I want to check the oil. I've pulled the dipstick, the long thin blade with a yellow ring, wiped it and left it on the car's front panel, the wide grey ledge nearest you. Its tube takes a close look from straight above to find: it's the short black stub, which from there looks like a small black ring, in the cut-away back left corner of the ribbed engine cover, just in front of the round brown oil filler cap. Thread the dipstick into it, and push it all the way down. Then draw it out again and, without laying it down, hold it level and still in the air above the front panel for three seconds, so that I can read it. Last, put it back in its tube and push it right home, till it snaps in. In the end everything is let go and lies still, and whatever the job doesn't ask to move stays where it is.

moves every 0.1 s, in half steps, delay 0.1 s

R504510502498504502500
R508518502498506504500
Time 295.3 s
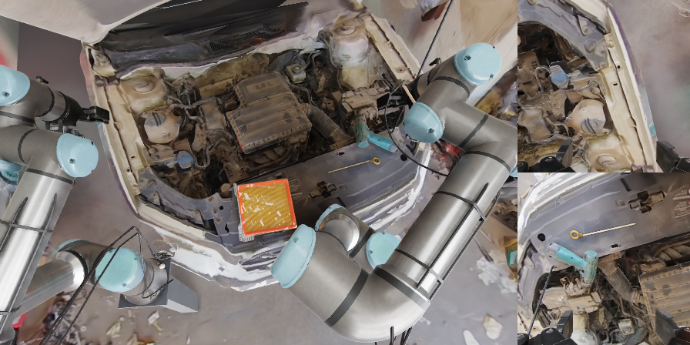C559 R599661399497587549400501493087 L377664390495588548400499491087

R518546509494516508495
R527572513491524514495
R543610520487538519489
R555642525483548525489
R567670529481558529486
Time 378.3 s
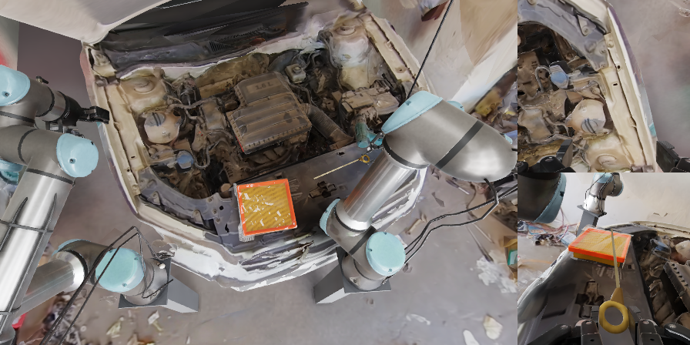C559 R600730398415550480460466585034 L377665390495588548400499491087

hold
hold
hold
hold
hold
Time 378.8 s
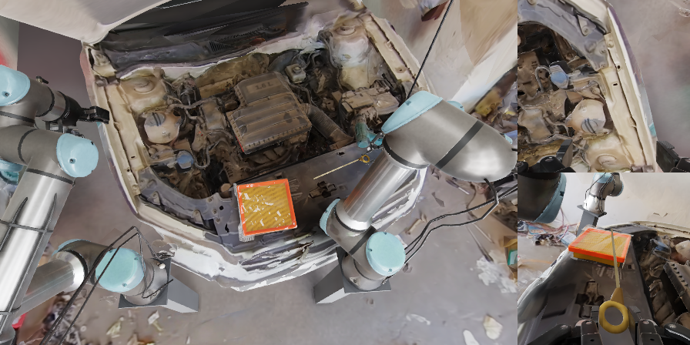C559 R600730398415550480460466585034 L377665390495588548400499491087

hold
hold
hold
hold
hold
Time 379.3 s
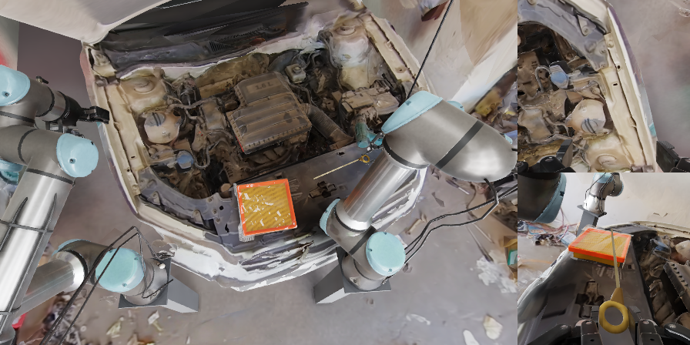C559 R600730398415550480460466585034 L377665390495588548400499491087

hold
hold
hold
hold
hold
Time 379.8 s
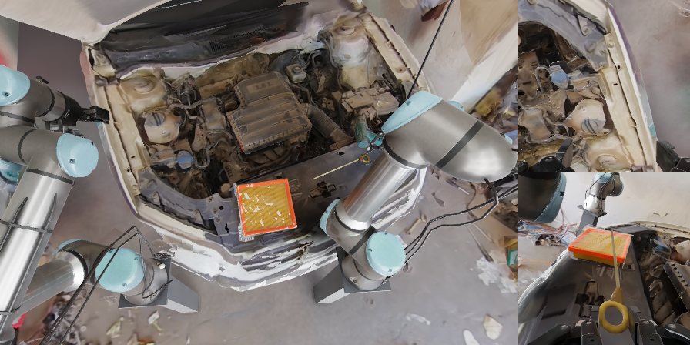C559 R600730398415550480460466585034 L377665390495588548400499491087

hold
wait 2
R496496508502500498490
R491490516506498498490
R474478537514496495490
R461466556522492491490
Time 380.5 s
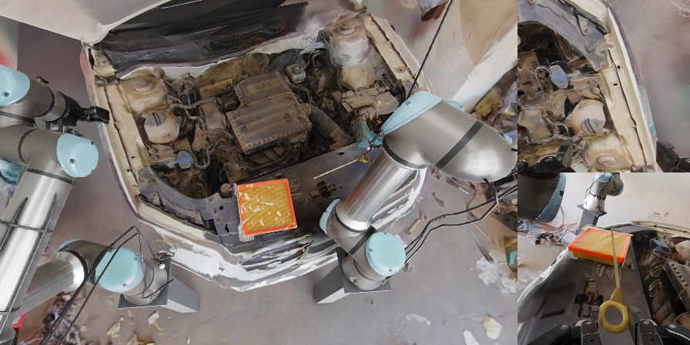C559 R600730399416550481460465585034 L377665390495588548400499491087

R436448585535488486490
R417432608545484482490
R398416623555482479490
R381406634561478477490
R369398634567478475490
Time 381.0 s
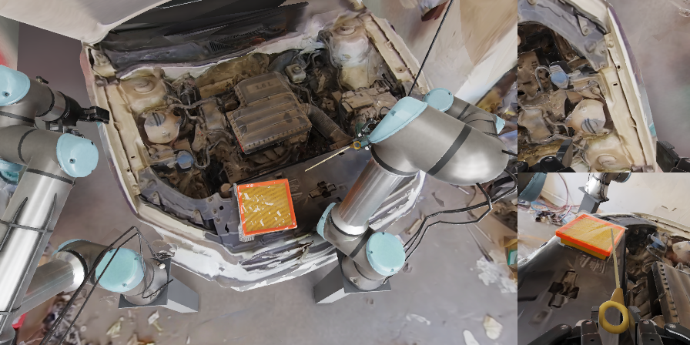C559 R591722411421560486452454575034 L377665390495588548400499491087

R361392633569476475490
R352392629567476473490
R346394627565474473490
R340398624561474473490
R336402624557474473490
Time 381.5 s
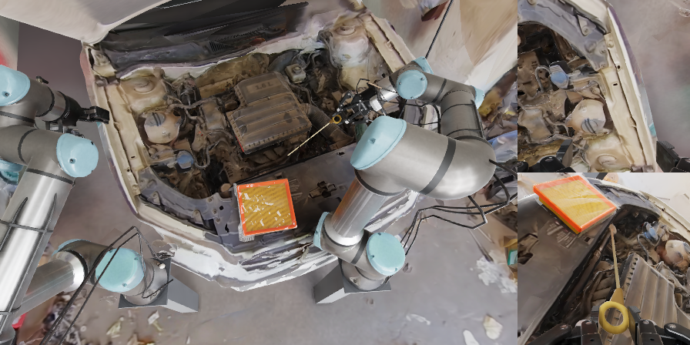C559 R570707431431573499436440549034 L377665390495588548400499491087

R330408620555474473490
R326410616553474471490
R320418611552474470490
R316420609550474468490
R313426605548472466490
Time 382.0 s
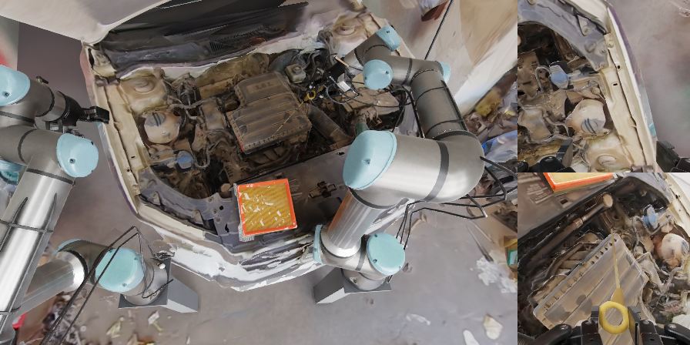C559 R546694449442581513422441522034 L377665390495588548400499491087

R311430601546472466490
R307434597546472464490
R303438593546472464490
R299444588546472464490
R298450584544470462490
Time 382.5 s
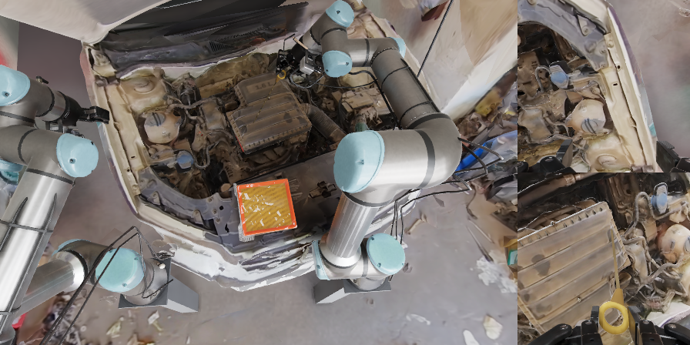C559 R518683464455586526411454496034 L377665390495588548400499491087

R294458582542470462490
R292464580540470460490
R302478572538472460490
R313490565536474462490
R337510550532478466490
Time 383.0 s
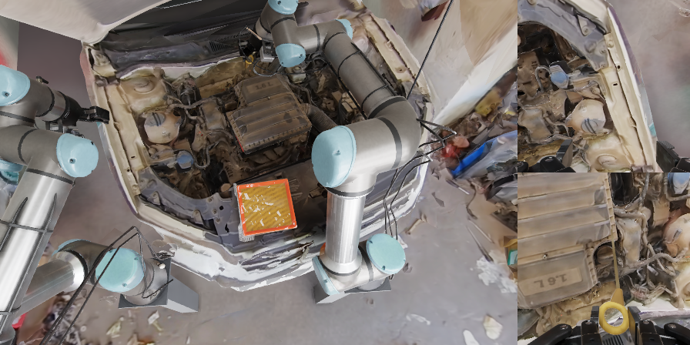C559 R488677477468586538406476474034 L377665390495588548400499491087

R358528539528480469490
R387552526521484475490
R409572516517486479490
R433572509513488483490
R452566504511492487490
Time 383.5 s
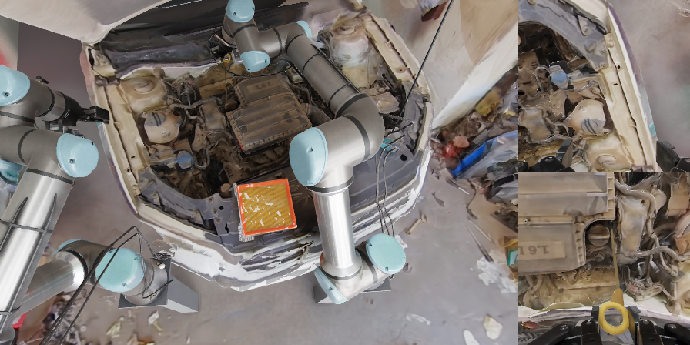C559 R468681483476585547407495463034 L377665390495588548400499491087

R470548501506494492490
R482536499502496494490
R490522500
R496516500
R498510500
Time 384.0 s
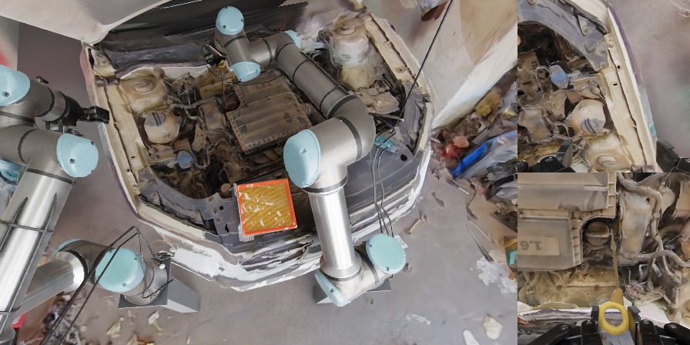C559 R463687483479584550408500460034 L377665390495588548400499491087

R498508500
R498506500
R500504500
hold
hold
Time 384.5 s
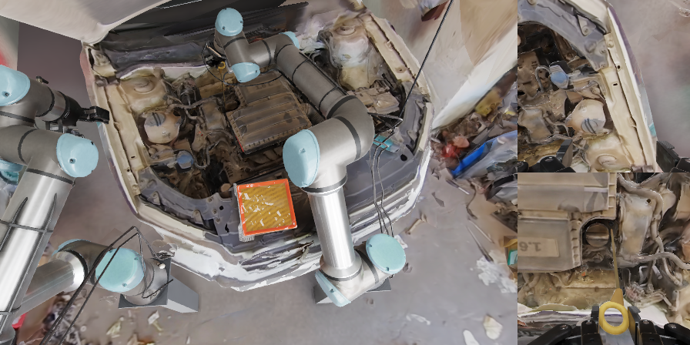C559 R463689483479584549409501460034 L377665390495588548400499491087

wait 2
R500508500
R502518500500502502490
R502532500
R502544500500504502490
R502544500
R502542500
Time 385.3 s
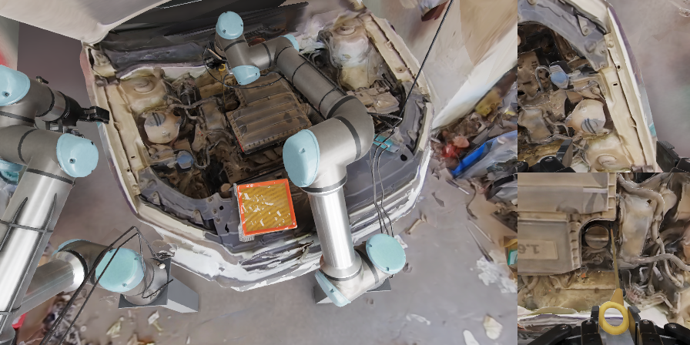C559 R463692483479584549408500460034 L377665390495588548400499491087

R502540500
R500538500
R500536500
R500536500
R500540500
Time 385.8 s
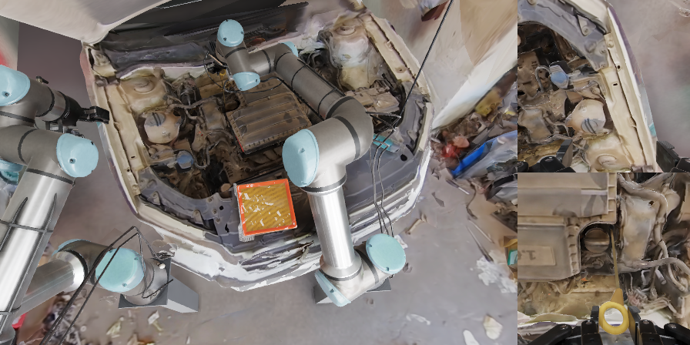C559 R463697483479584550408500461034 L377665390495588548400499491087

R500544500
R500566500
R500584500
R500604498
R500618498
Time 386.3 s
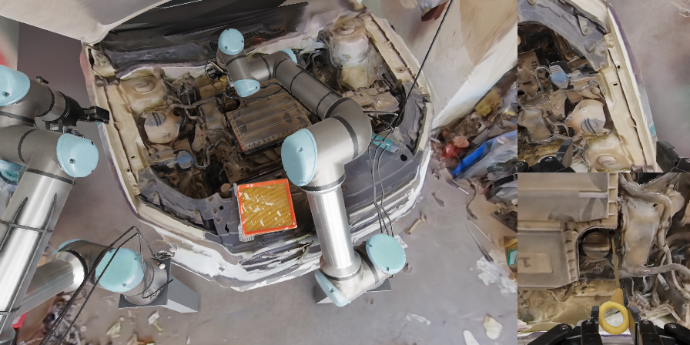C559 R463705483479584550408500461034 L377665390495588548400499491087

R500626498
R500632498
R500634498
R500634498
R500628498
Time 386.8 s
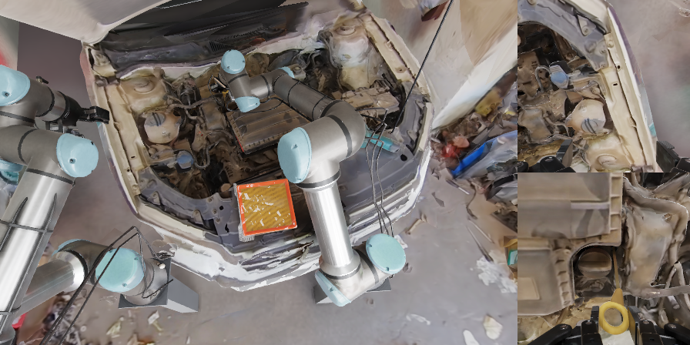C559 R463725483479584550408500461034 L377665390495588548400499491087

R500620498
R500598498
R502578498
R502554498
R502534498
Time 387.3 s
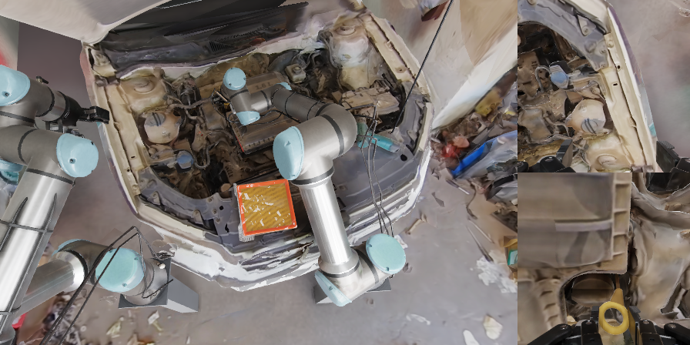C559 R463739483479584550408500461034 L377665390495588548400499491087

R500520498
R500510498
R500506498
R500504498
hold
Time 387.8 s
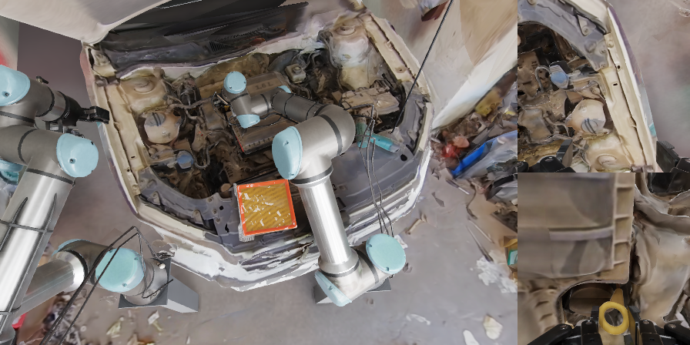C559 R463742483479584550408500461034 L377665390495588548400499491087

hold
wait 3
R498504502
R496508502
R496510502
R496512502
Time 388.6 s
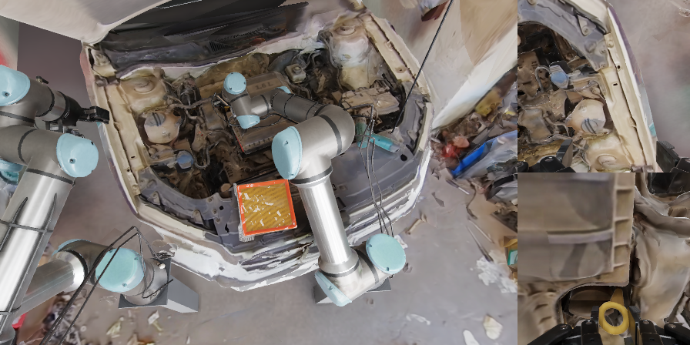C559 R463743483479584550408500461034 L377665390495588548400499491087

R498512504
R498512504
R498512502
R498508502
R500508502
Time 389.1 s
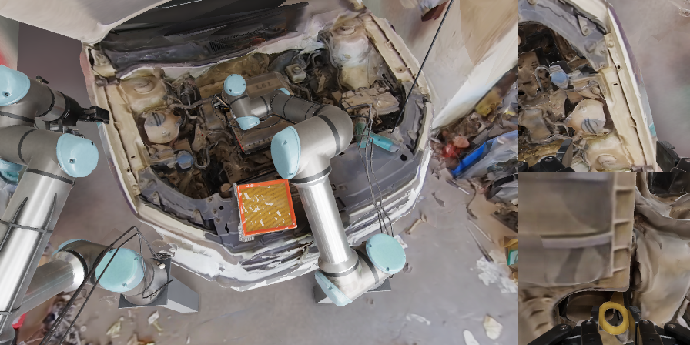C559 R463745483479584550408500461034 L377665390495588548400499491087

R500510500
R500510500
R500510500
R500510500
R500510500
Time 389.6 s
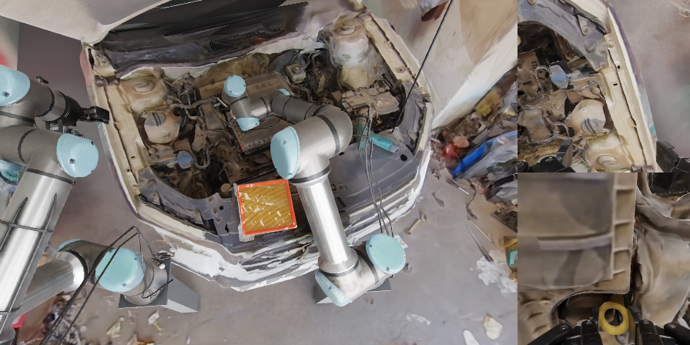C559 R463746483479584550408500461034 L377665390495588548400499491087

R500510500
R500510500
R500510500
R500510500
R500512500
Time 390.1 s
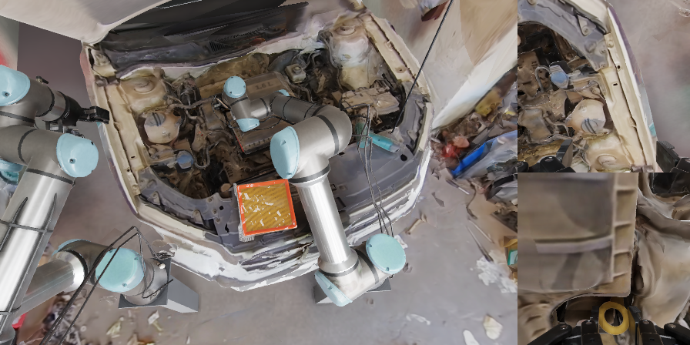C559 R462747483479584550408500461034 L377665390495588548400499491087

R500514500
R500516498
R500516498
R502516496
R500500500500500500490
